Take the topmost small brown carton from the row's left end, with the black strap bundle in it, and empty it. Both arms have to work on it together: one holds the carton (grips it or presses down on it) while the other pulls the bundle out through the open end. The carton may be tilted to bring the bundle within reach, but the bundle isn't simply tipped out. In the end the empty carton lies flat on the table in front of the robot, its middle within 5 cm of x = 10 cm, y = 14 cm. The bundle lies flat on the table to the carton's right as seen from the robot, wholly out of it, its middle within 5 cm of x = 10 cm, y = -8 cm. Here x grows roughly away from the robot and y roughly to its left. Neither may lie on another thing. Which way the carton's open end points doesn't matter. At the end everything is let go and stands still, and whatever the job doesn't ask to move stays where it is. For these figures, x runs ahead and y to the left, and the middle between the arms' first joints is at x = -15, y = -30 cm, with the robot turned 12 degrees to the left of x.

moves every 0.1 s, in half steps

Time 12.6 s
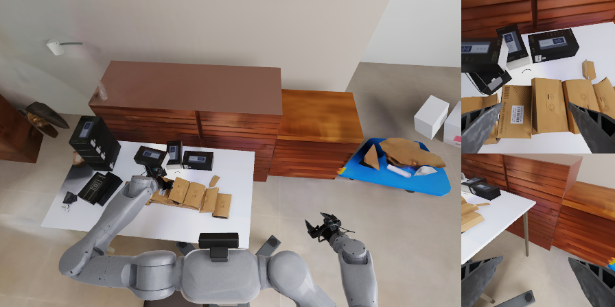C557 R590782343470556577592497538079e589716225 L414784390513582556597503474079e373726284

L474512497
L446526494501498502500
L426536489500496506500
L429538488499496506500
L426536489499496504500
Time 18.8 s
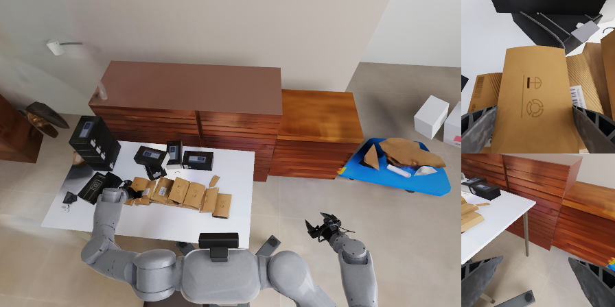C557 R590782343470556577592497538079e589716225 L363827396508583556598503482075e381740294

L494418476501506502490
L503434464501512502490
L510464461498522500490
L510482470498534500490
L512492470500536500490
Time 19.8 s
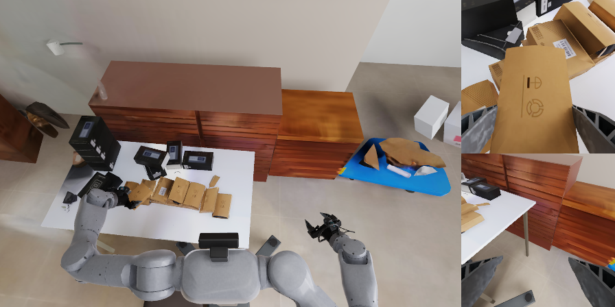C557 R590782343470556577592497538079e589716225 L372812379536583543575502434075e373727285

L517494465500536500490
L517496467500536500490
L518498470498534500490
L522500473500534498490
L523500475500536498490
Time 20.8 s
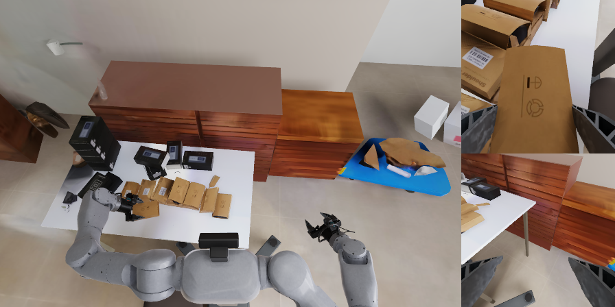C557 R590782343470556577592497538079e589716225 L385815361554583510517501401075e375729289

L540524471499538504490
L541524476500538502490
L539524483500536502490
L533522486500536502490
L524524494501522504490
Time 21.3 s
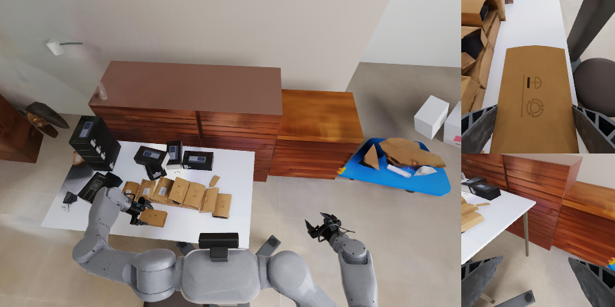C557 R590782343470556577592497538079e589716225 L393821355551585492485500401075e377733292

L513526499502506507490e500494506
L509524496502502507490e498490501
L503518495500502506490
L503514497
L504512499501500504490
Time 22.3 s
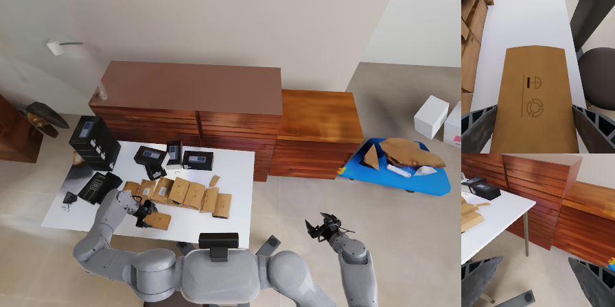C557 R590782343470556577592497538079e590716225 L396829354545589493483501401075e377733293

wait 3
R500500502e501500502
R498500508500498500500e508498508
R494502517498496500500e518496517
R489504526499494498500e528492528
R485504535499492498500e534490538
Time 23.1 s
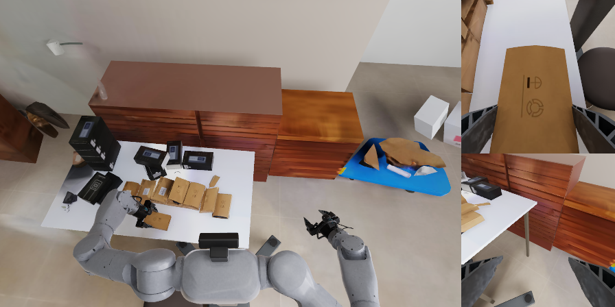C557 R589782347469557576591496540079e593715229 L396829354544589493483500401075e377733293

R477506542497488497500e541490548
R471508550497486497500e545488559
R463508556497486495500e548488570
R453512560495484495500e547486580
R442514564495480497500e546488592
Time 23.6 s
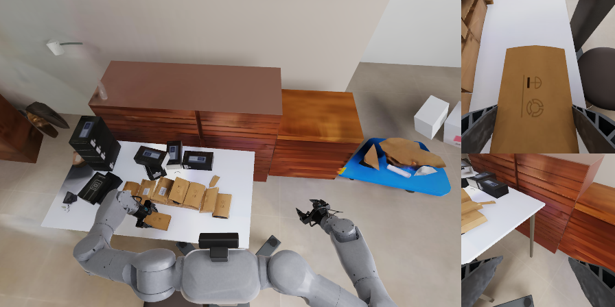C557 R581784361462560570586495550079e604713245 L396829354544589493483500401075e377733293

R433516567495480497500e541490604
R420520568495480495500e535490612
R406524567495478495500e527492620
R395526564495476497500e518494629
R382528558495474497500e507498634
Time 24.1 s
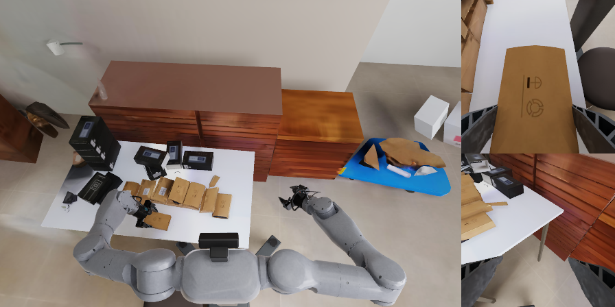C557 R560788378454564561576494564079e610711273 L396829354544589493483500401075e377733293

R369532551493474496500e494502635
R356540539493474496500e481508638
R348532535497474495500e469506637
R341528525497474497500e455510633
R335532509495472497500e442514628
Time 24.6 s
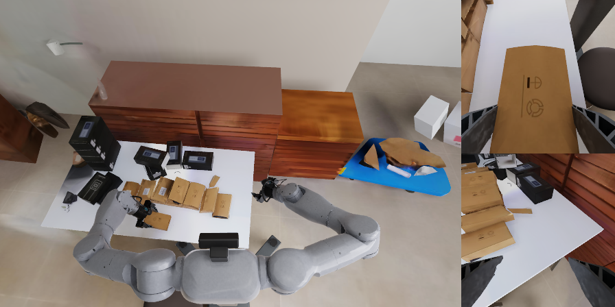C557 R529796387445568550564495577079e606712302 L396829354544589493483500401075e377733293

R330534495495472497500e432518621
R327532482496474499500e422520612
R326532470496474499500e412522601
R330530456496474499500e406522591
R334524445496476499500e401522578
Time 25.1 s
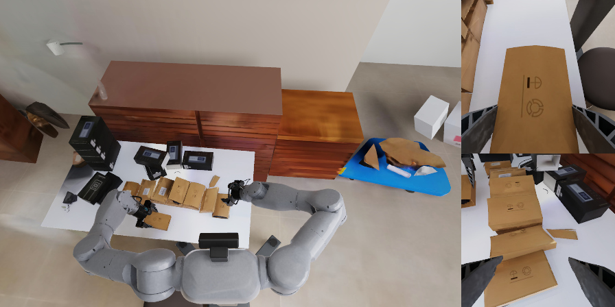C557 R484804382437570534545497589079e584717330 L396829354544589493483500401075e377733293

R341520434496476499500e400522567
R349516428498478500500e399522555
R360512425498480500500e402522545
R372510420498480501500e407520534
R386506423498482501500e413518525
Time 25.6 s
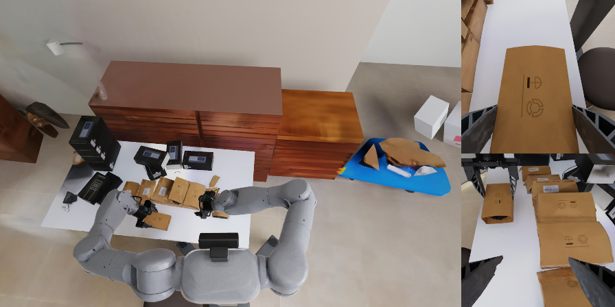C557 R451807365433571522530499595079e561722342 L396829354544589493483500401075e377733293

R400504425498484501500e421516519
R413502430500486500500e429512513
R429500438500488500500e438510509
R443500448498490501500e451508504
R460500465500494500500e467506502
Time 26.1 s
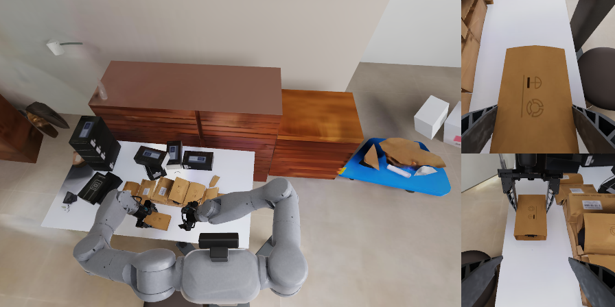C557 R433808350431571514520500598079e547724345 L396829354544589493483500401075e377733293

R476500479e479504501
R490500489e492502500
R497500497
hold
hold
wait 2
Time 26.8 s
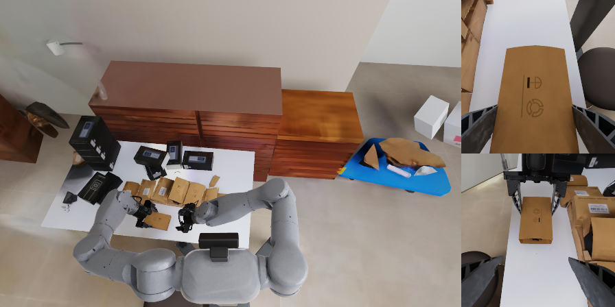C557 R431808348431571514519500598079e544725345 L396829354544589493483500401075e377733293

R496510501500500500486 L500508500501502511490
R491518502500500500486 L501516502503504519490
R490524499498498501492 L511504499505504522490
R488524499 L510492494505502522490
R489526501 L510484494503502519490
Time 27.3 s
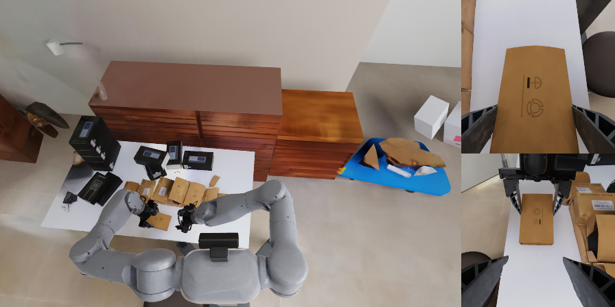C557 R429812349431571513519500598065e542727344 L396830355529595496482501402075e376730291

R488524499 L510486494503502519490
R488524499 L511486497505502522490
R488524499 L511486497505502522490
R490524499 L511490499501502511490
R490524498 L506496500
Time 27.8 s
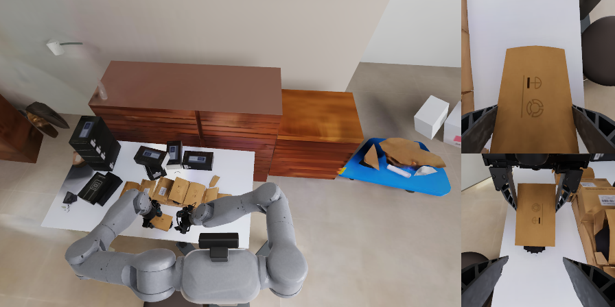C557 R426818350431571513519500598065e538731343 L397827354513599498482501402075e374727289

R488524499 L498504500499500489490
R488522499 L496510499497500479490
R492514498 L492510500497500487490
R494514499 L494510500497500489490
R492516500 L500510502496500483490
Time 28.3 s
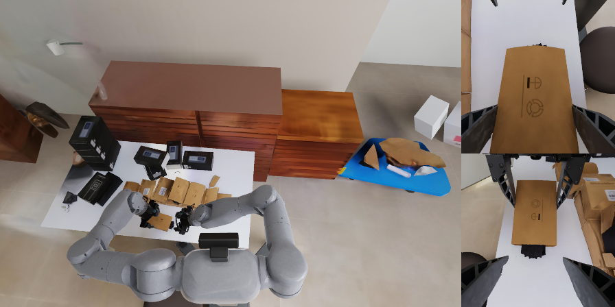C557 R424822350431571513519500598065e534734342 L397829354526596496481501402075e375729290

R492516498 L493510502496498484490
R492514498 L496510501497500487490
R494512499 L500510502498500485490
R494512500 L498510501498500485490
R494512499 L498508501497500489490
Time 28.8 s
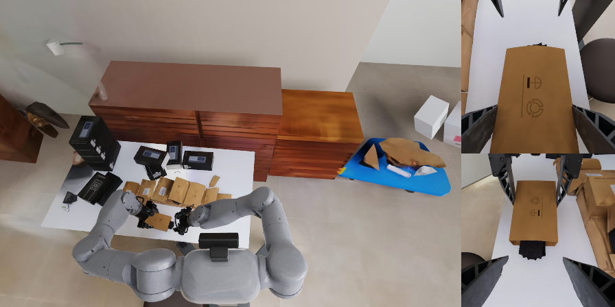C557 R422826350431571513519500598065e532736341 L395832354538592493481501402075e377732292

R494510499 L500506502496500491490
R494508499 L501506502499500489490
R496508499 L501506502499500489490
R496508499 L500506502498500491490
R496508499 L501506504498500491490
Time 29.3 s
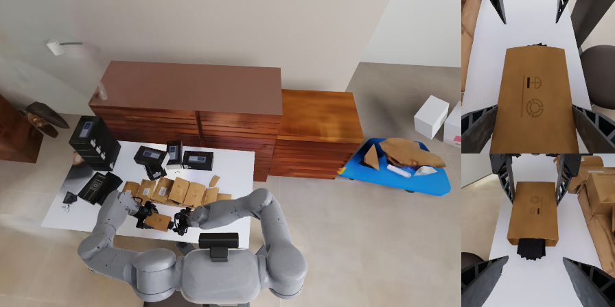C557 R422828350431571513519501598065e531738340 L395833354545589492481500402075e379735295

R496508499 L501504502500500492490
R497508497 L501504502500500492490
R497508497 L501504502498500491490
R494508499 L501506502498500491490
R494508499 L501506504498500491490
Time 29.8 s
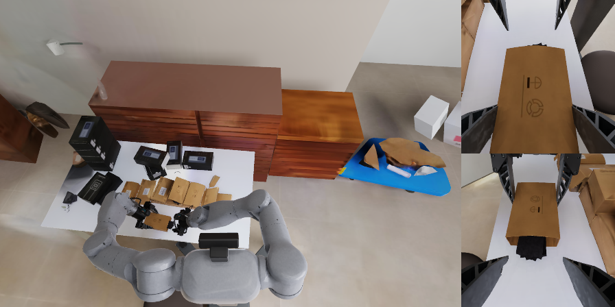C557 R420830350431571513519501598065e529739339 L395835354552585490481500402075e381739298

R496508499 L501506502498500491490
R496508499 L503504505500500492490
R498506500 L501502502
hold
L503498503
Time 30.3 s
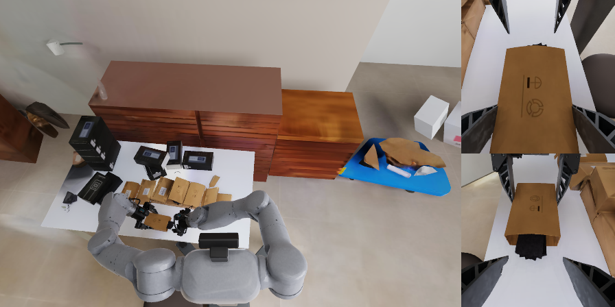C557 R420831350431571513519501598065e528740339 L395836354555583490482500402075e383741300

L503498503
L503498503
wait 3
R497504497
R493508496
R493508494
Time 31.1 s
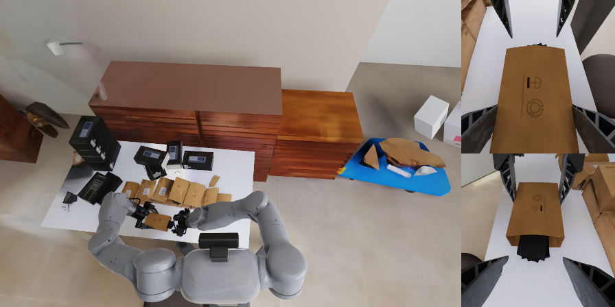C557 R419832350430571513519500598065e528740338 L395836355556582490481501402075e384741300

R495506497
R494506499
R494506499
R494506499
R494508499
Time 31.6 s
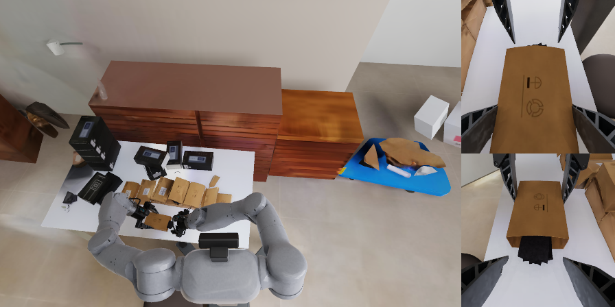C557 R418833350430571513519501598065e526742337 L395836355556582490481501402075e384741300

R494506499
R494506499
R494506500
R494506500
R494506500
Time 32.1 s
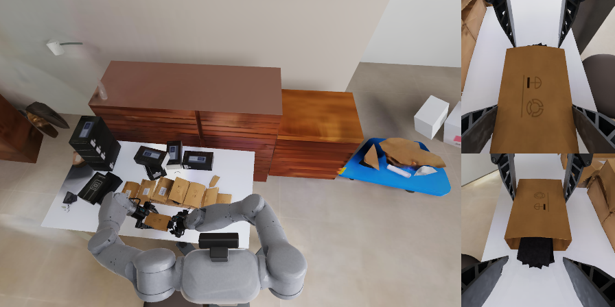C557 R416835350430571513519501598065e524743336 L395836355556582490481501402075e384741300

R494506500
R496506501500500500492
R496504501500500500492
R498502501500500500484
R498500500500500500484
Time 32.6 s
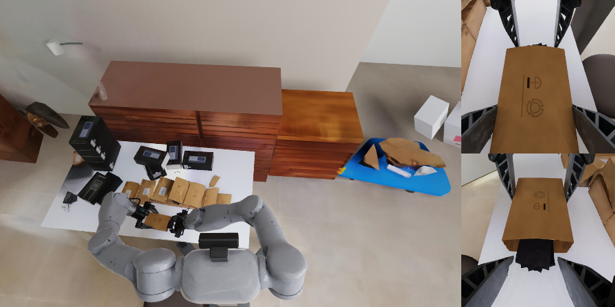C557 R415836350430571513519501598050e523744335 L395836355556582490481501402075e384741300

R500500500500500500484
R500500500500500500484
R500500500500500500484
R500500500500500500492
R511500499500500500492
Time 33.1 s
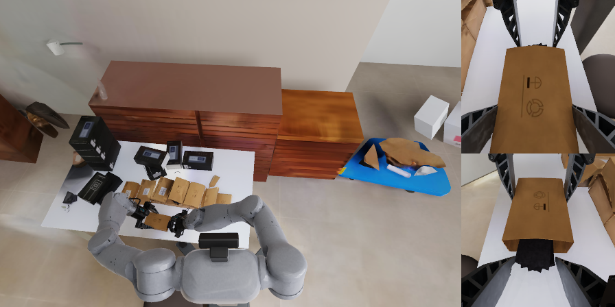C557 R415836350430571513519501598047e523744335 L395836355556582490481501402075e384741300

R520498495500500500492
R528498497
R529498499
R529498501
R529498501
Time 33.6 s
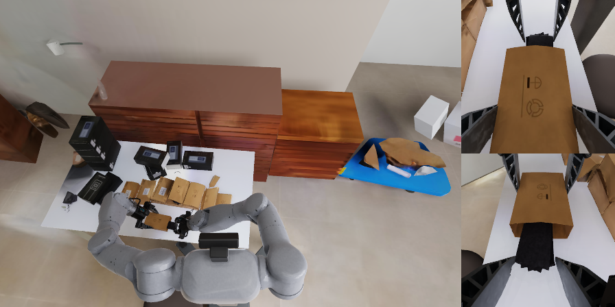C557 R421836348430571512518501598047e528742337 L395836355556582490481501402075e384741300

R529498499
R529500499
R529500499
R529498501
R527498499
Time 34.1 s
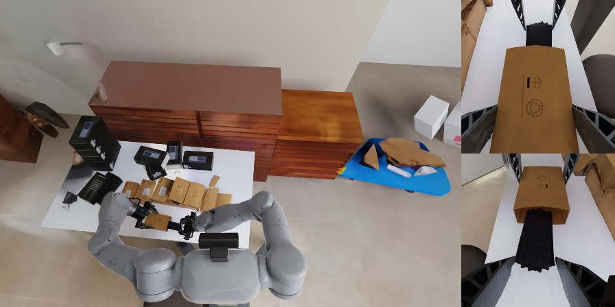C557 R428836347430571512518501598047e534741339 L395836355556582490481501402075e384741300

R527498499
R529500499
R529498501
R529498501
R527498499
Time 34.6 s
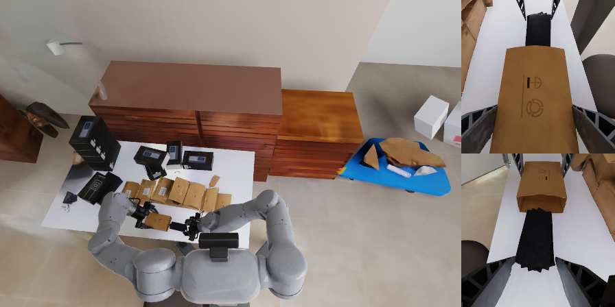C557 R434836345430571512518501598047e539740339 L395836355556582490481501402075e384741300

R529500501
R529498501
R529498501
R529498501
R528500503
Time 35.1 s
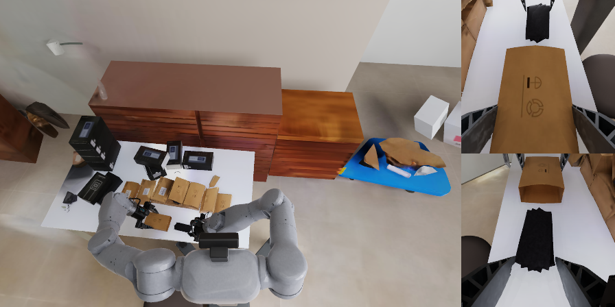C557 R441836345430571512518501598047e544739340 L395836355556582490481501402075e384741300

R528498503
R518498503
R515498504
R518498503
R520498503
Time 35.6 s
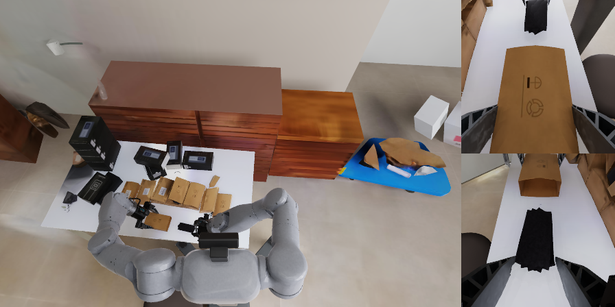C557 R445836344430571512518501598047e548738340 L395836355556582490481501402075e384741300

R518500503
R516498502
R516500502
R514498503
R512500503
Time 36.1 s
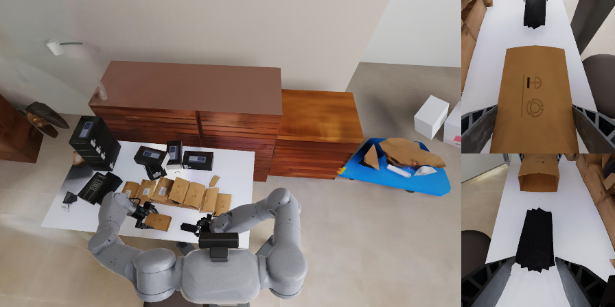C557 R449836344430571513518501598047e550737340 L395836355556582490481501402075e384741300

R510500502
R510500501
R510498501
R510498501
R510500502
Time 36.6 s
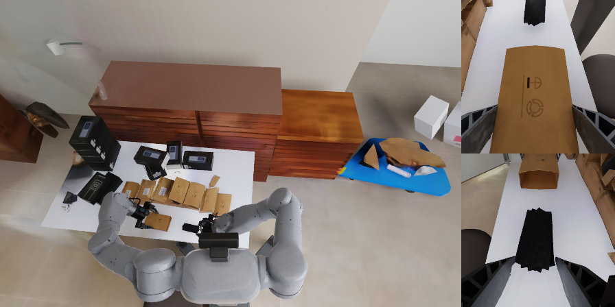C557 R451836344430571513518501598047e552737340 L395836355556582490481501402075e384741300

R510500502
R510500502
R508500500
R508500500
R510500501
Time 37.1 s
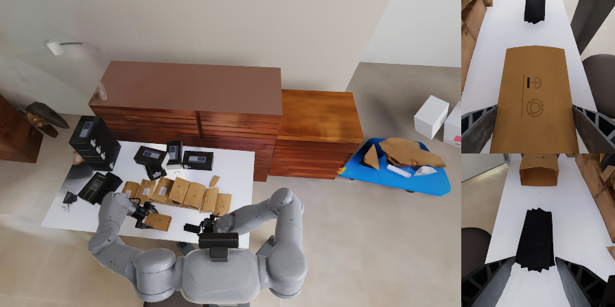C557 R452837344430571513518501598047e553737340 L395836355556582490481501402075e384741300

R510502502
R506500501
hold
hold
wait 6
R500500502502500500520 L500500500500500500514
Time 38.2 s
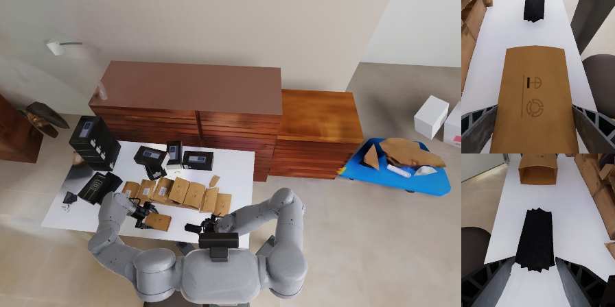C557 R454837344430571513519500598050e554736340 L395836355556582490481501402075e384741300

R500500500502500500521
R500500498500500500514
hold
hold
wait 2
R506494500 L496494501
